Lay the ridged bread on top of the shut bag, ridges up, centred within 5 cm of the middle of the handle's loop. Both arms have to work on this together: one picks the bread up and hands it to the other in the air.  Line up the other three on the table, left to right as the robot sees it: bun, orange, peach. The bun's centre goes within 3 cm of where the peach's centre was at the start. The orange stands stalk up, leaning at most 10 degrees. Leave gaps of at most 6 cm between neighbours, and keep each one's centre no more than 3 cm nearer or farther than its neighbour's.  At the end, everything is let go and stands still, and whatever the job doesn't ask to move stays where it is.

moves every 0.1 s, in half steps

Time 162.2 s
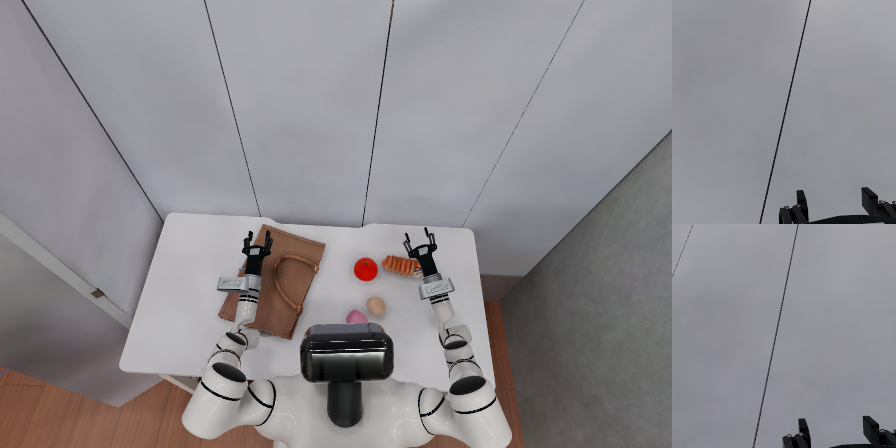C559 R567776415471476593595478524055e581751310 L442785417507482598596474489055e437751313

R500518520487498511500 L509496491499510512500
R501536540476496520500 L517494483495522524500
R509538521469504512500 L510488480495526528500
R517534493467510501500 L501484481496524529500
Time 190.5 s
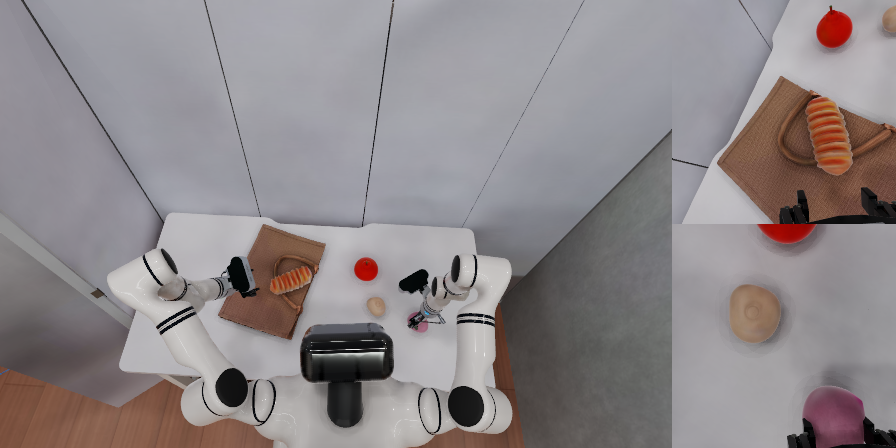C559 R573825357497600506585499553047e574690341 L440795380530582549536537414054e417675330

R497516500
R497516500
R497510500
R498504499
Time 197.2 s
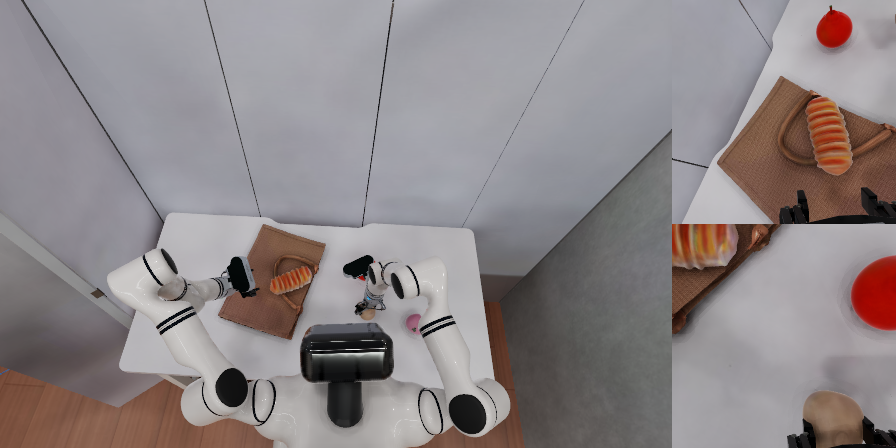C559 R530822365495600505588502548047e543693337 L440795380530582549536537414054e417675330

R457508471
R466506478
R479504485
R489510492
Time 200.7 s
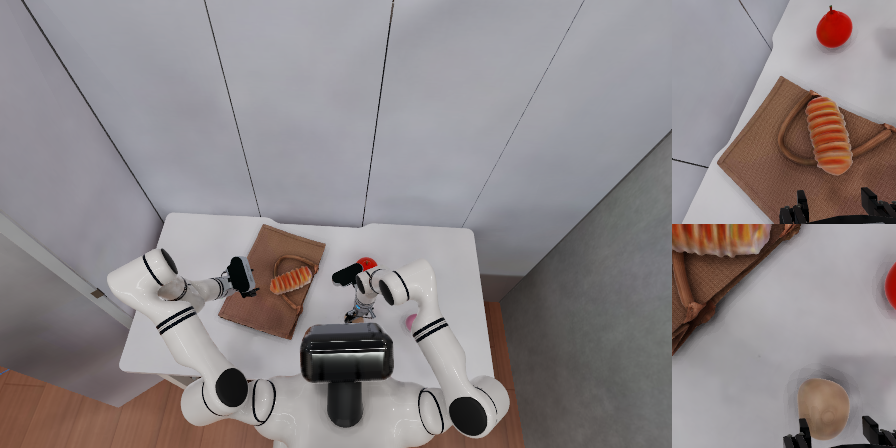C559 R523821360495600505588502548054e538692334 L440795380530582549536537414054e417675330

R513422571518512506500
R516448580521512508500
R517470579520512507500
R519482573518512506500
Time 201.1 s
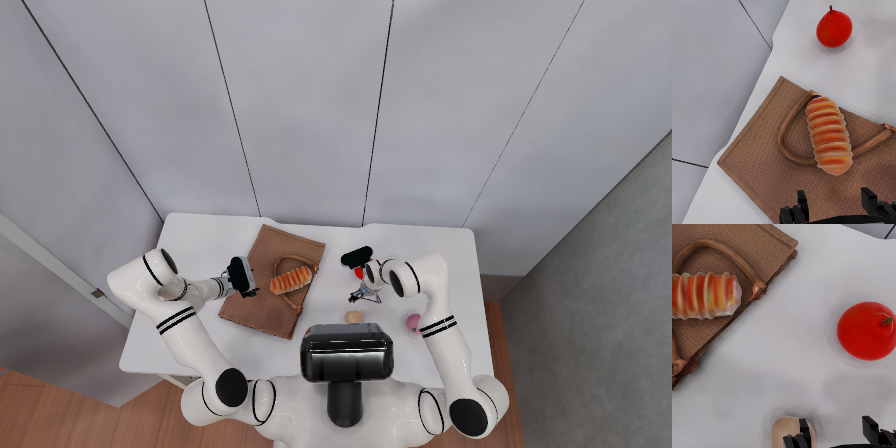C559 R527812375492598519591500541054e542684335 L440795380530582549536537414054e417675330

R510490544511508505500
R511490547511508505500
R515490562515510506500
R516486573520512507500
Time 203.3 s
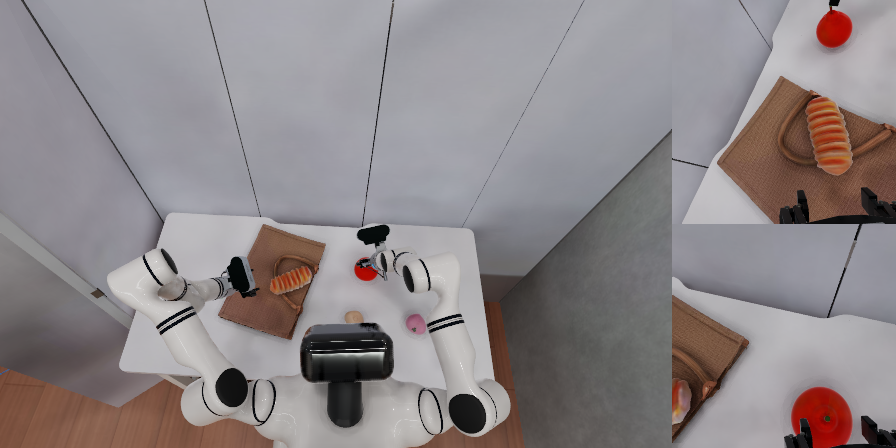C559 R532809404488590543596500527050e549690338 L440795380530582549536537414054e417675330

R497544515498500499494
R499532502
R497524500
R499522502
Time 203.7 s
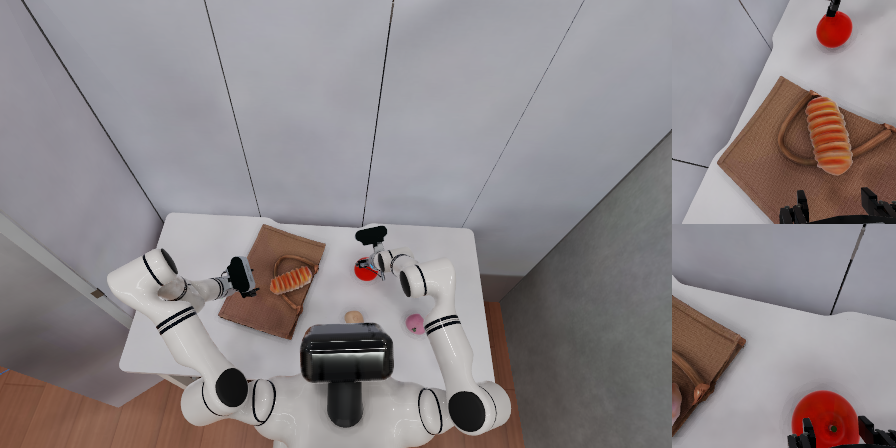C559 R532814406488590543596500527046e549697339 L440795380530582549536537414054e417675330

R500524503
R500520500
R500518500
R500516500
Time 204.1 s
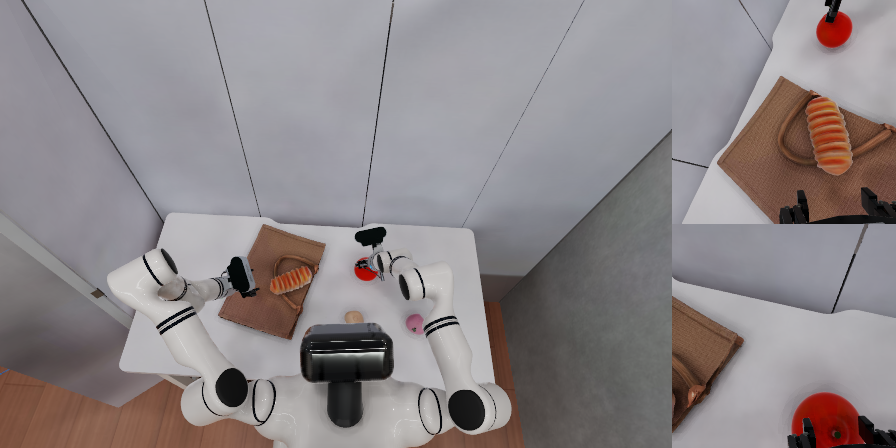C559 R532817407488590542596500527046e549702339 L440795380530582549536537414054e417675330

R498518499
R500518500
R500512497
R501506496
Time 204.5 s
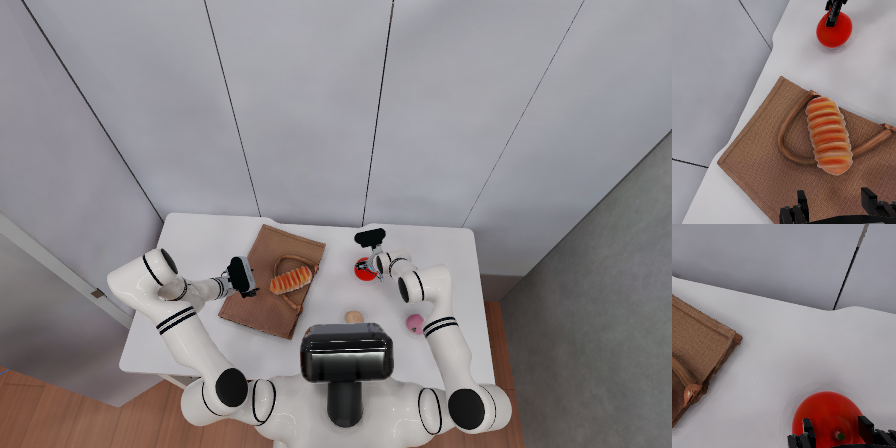C559 R532820407488590542596500527046e549704339 L440795380530582549536537414054e417675330

hold
hold
hold
R500502500500500500460
R500500500500500500460
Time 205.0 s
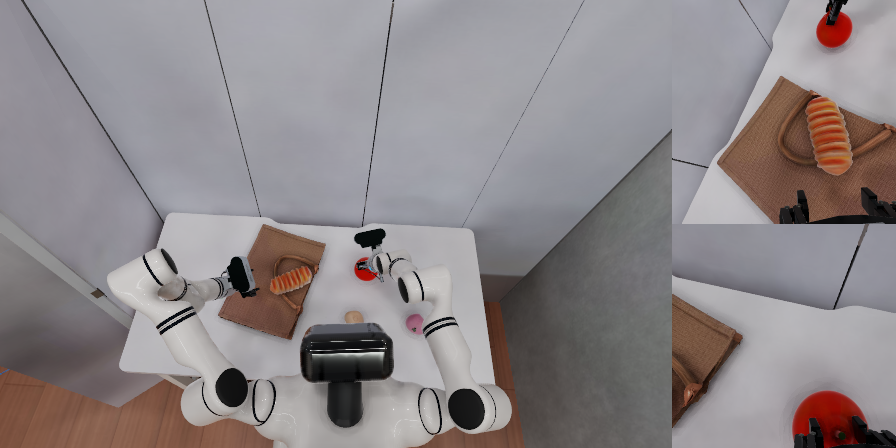C559 R531820407488590542596500527025e549704339 L440795380530582549536537414054e417675330

R500500500500500500473
R500500500500500500490
R500500500500500500491
R500500500500500500490
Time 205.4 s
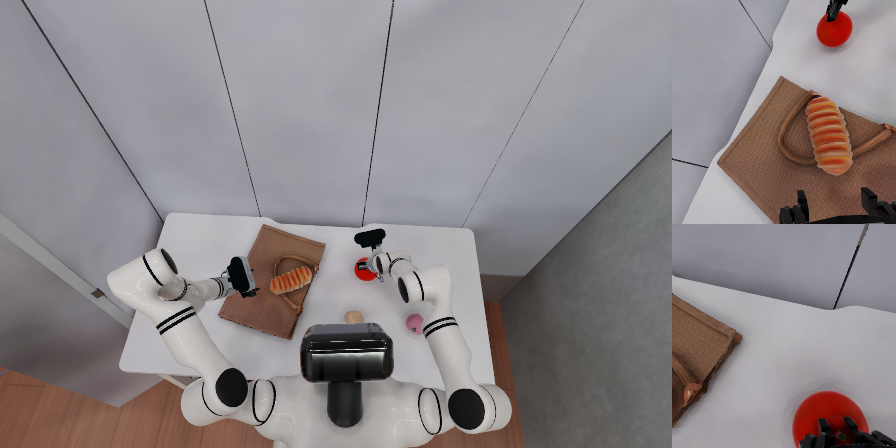C559 R532820407488590542596500527017e549703339 L440795380530582549536537414054e417675330

R502474497
R503448492
R511446478
R519460457
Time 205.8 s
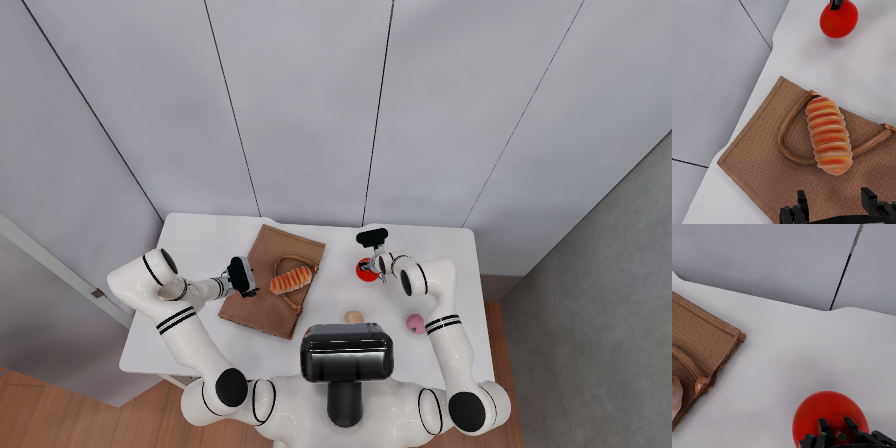C559 R533814401489590541596500527017e549694339 L440795380530582549536537414054e417675330

R518480454
R516484460
R517490448
R521496439
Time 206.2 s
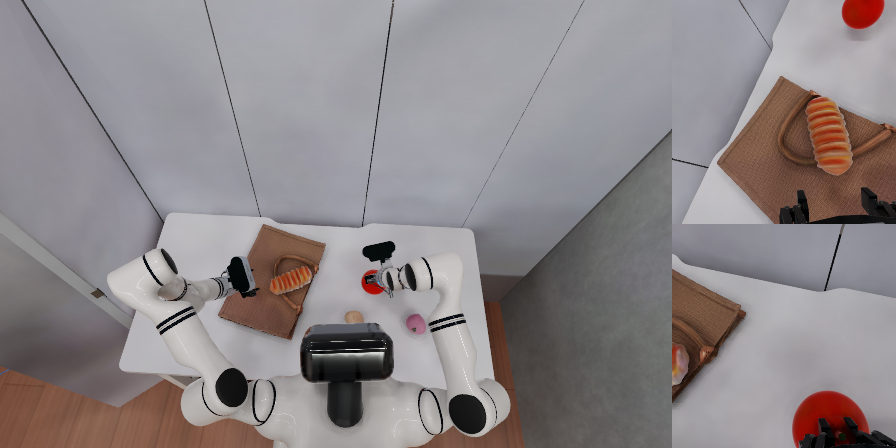C559 R537812390489590541596500527017e550687338 L440795380530582549536537414054e417675330

R520494445
R520496441
R520498438
R521498439
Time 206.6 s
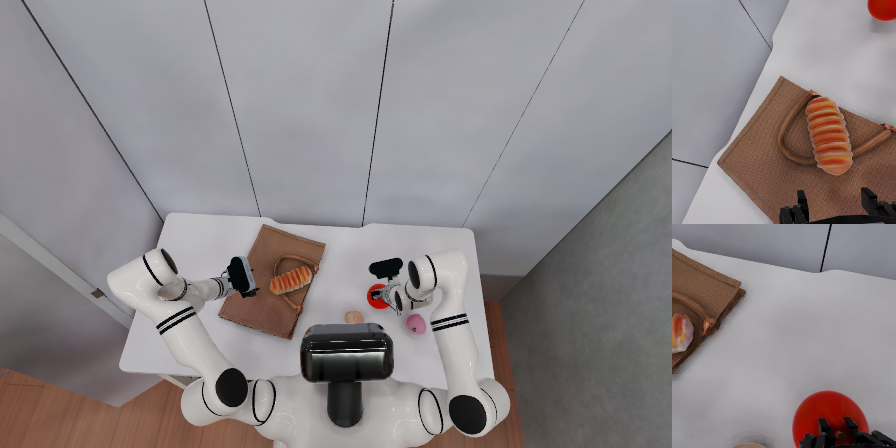C559 R542812377489590542596500527017e551684338 L440795380530582549536537414054e417675330

R521498439
R519500442
R519506450
R516508457
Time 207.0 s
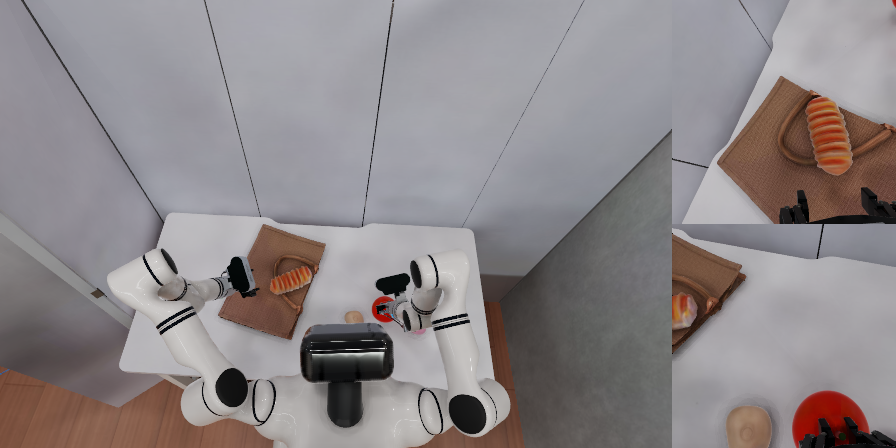C559 R545812366488590542596500527017e552685338 L440795380530582549536537414054e417675330

R514512460
R511510468
R507506483
R503510492
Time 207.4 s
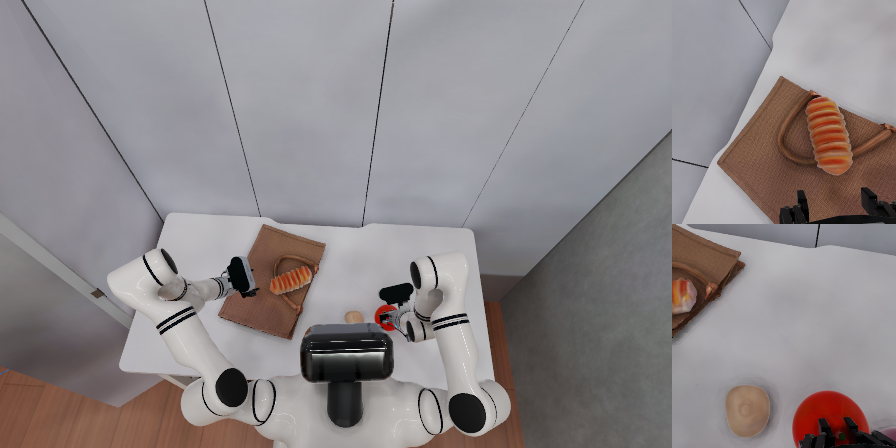C559 R547814360488590542596500527017e553688339 L440795380530582549536537414054e417675330

R501516498
R502518497
R501516498
R501516498
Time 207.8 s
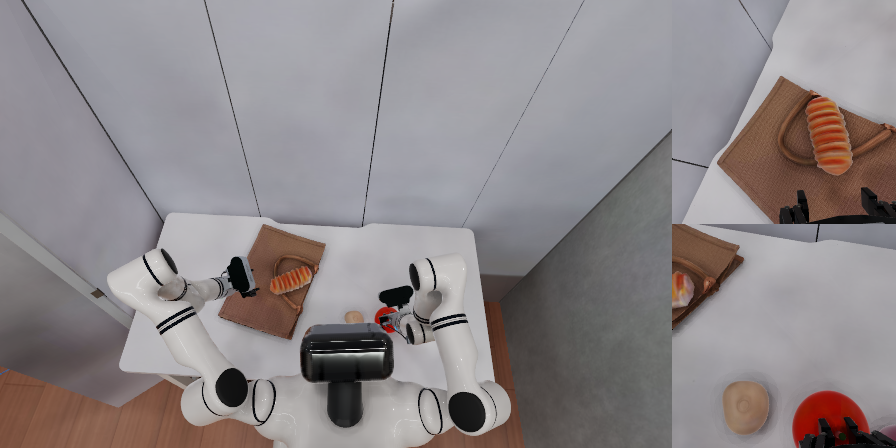C559 R547817360488590542596500527017e553691340 L440795380530582549536537414054e417675330

R501516498
R501514498
R500508500
hold
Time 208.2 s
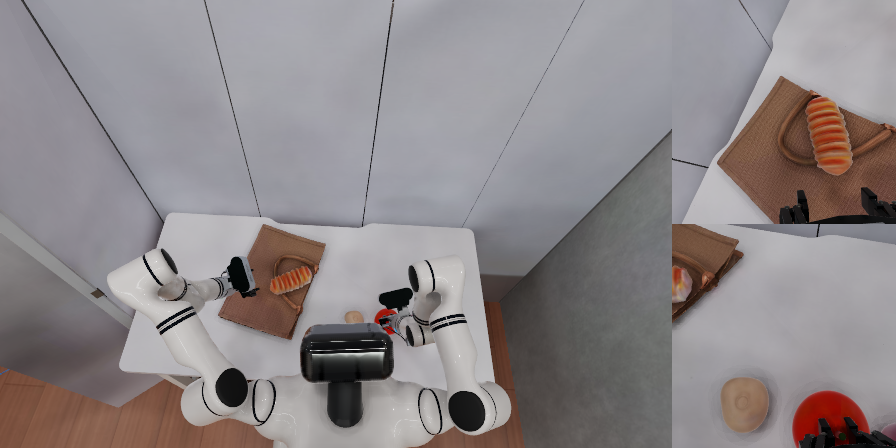C559 R548819359488590542596500527017e553694340 L440795380530582549536537414054e417675330

hold
hold
hold
hold
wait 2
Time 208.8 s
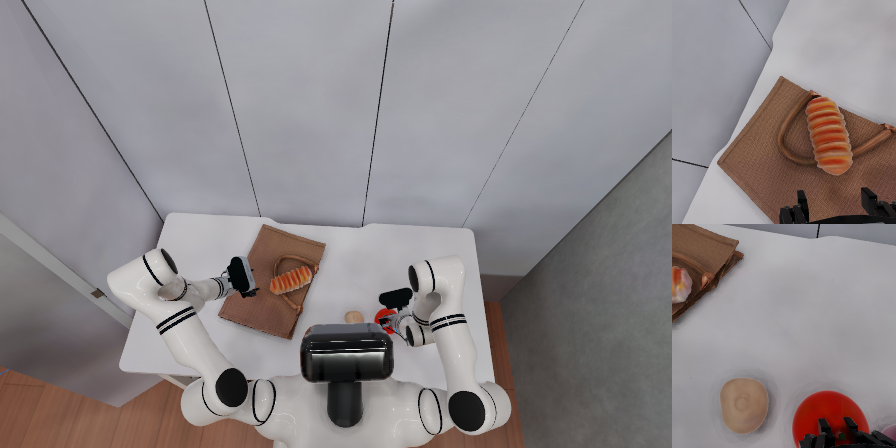C559 R548819359488590542596500527017e553694340 L440795380530582549536537414054e417675330

R500500500500500500539
R500500500500500500539
R500500500500500500529
R500500500500500500510
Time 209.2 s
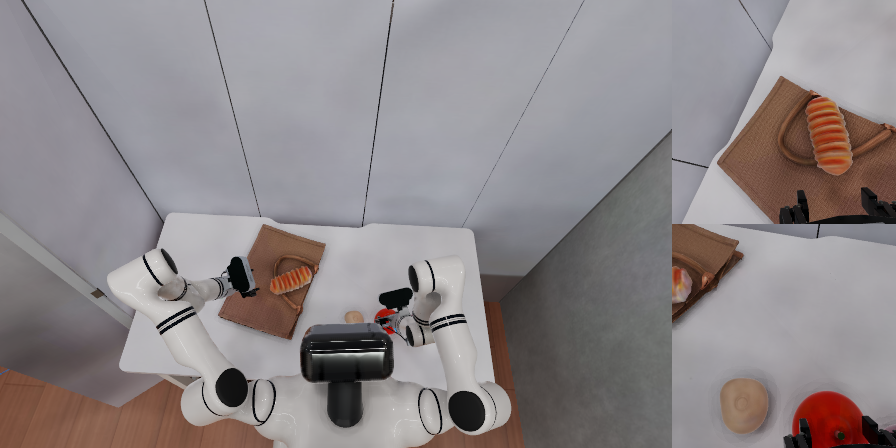C559 R548819359488590542596500527053e553693340 L440795380530582549536537414054e417675330

hold
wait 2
R500476500
R500454500
R498436503
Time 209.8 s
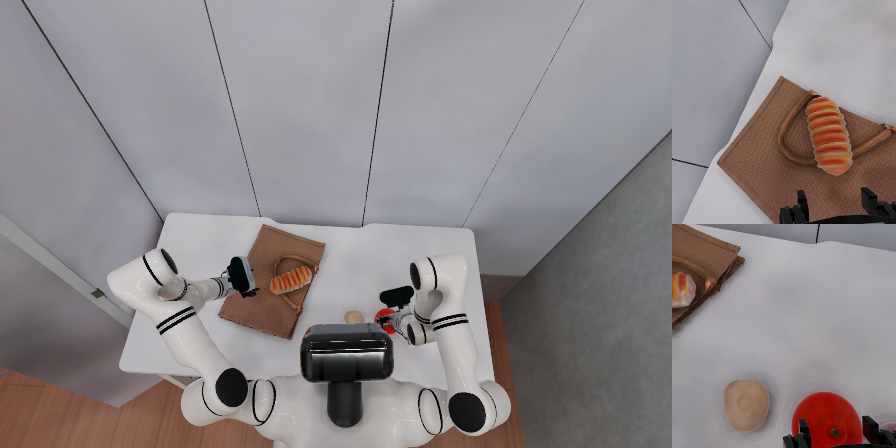C559 R548814359489590542596500527054e553688339 L440795380530582549536537414054e417675330

R499428502
R500416500
R500406497
R499438502
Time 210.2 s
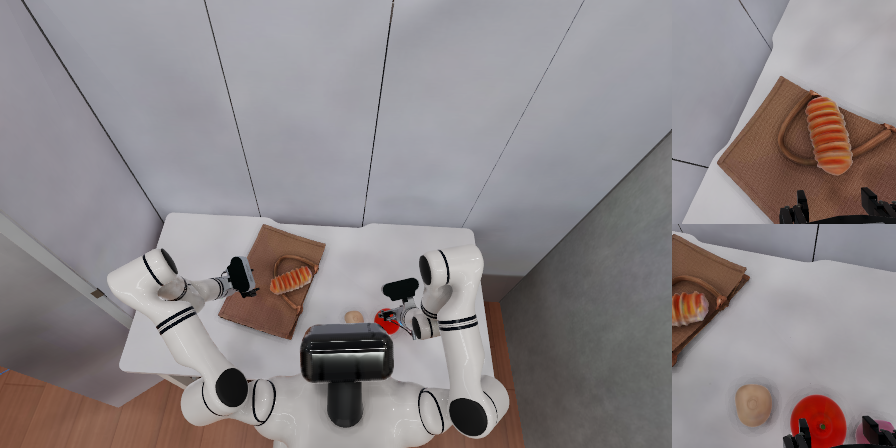C559 R548799358489590542596500527054e554673335 L440795380530582549536537414054e417675330

R498476506
hold
hold
hold
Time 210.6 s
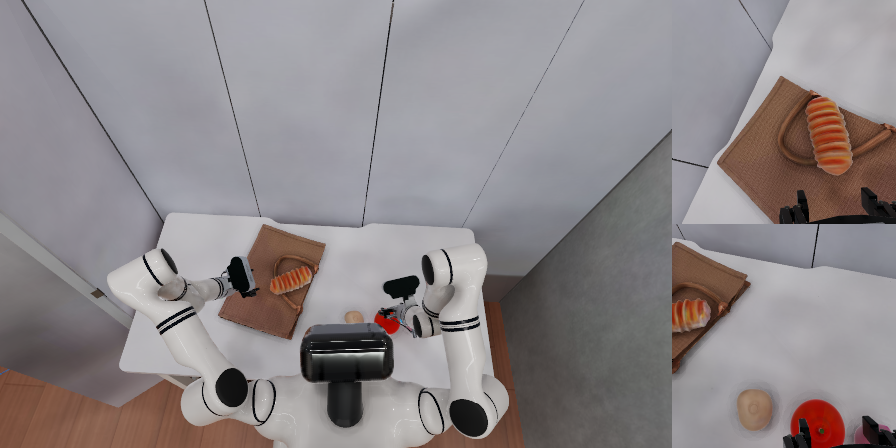C559 R548797359488590542596500527054e555670334 L440795380530582549536537414054e417675330

hold
hold
hold
hold
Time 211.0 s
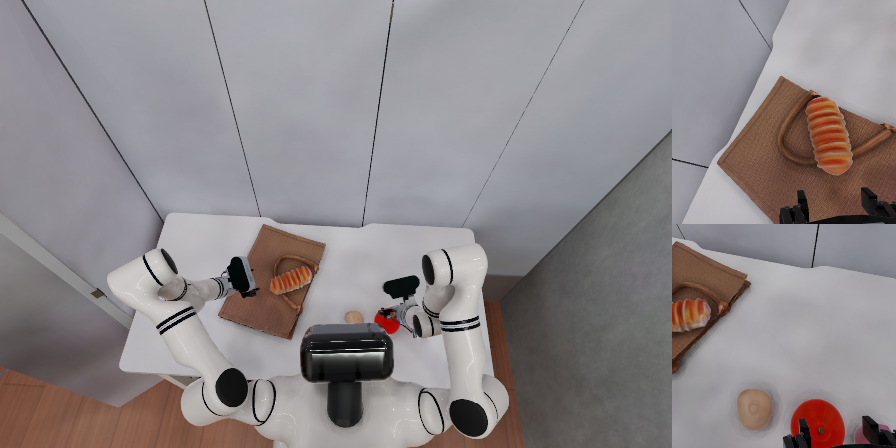C559 R548797359488590542596500527054e555670334 L440795380530582549536537414054e417675330

hold
hold
hold
hold
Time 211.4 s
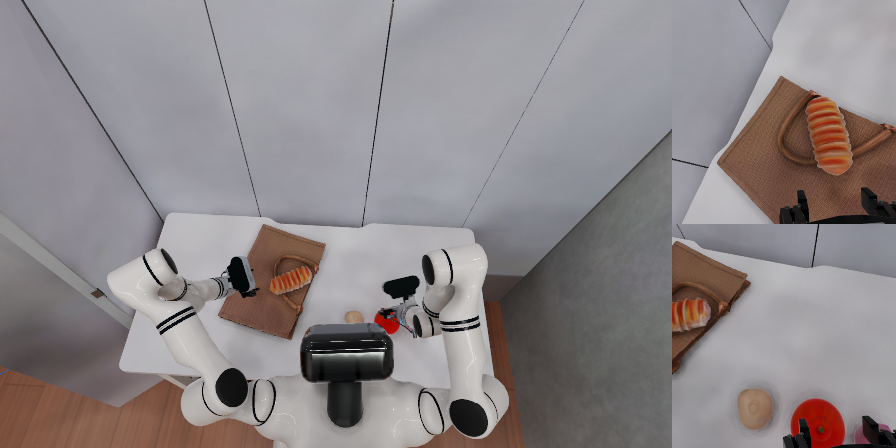C559 R548797359488590542596500527054e555670334 L440795380530582549536537414054e417675330

hold
hold
hold
hold
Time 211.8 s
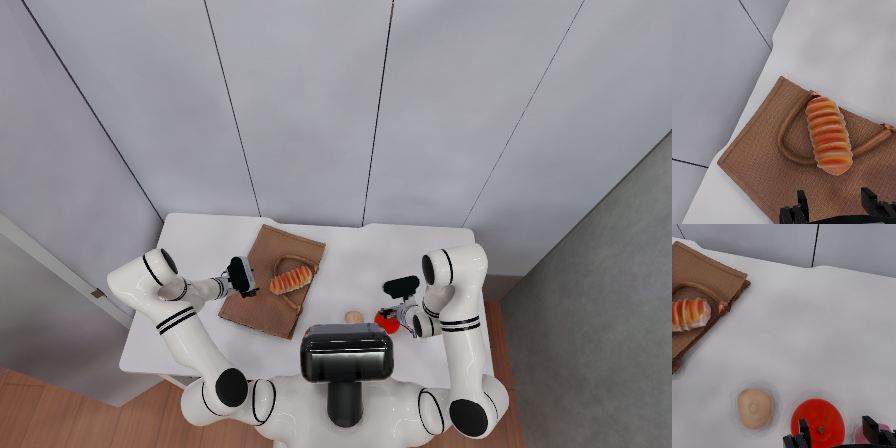C559 R548797359488590542596500527054e555670334 L440795380530582549536537414054e417675330

done
